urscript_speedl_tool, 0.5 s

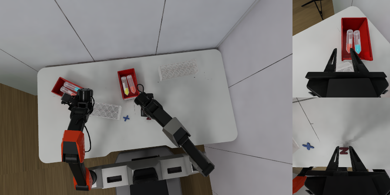R 42 1213 110, -5 100 -3, 100 5 4, 27. L -392 1150 182, -72 62 33, 42 1 91, 38. Camera 1245, 2 98 17, 100 -2 0

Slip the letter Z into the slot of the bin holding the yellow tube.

speedl(in_tool([0.000, 0.000, 0.002, 0.01, 0.01, 0.00]), a=5) # right
rq_move(196) # right
speedl(in_tool([0.000, 0.000, 0.000, 0.00, 0.00, 0.00]), a=5) # left
rq_move(160) # left
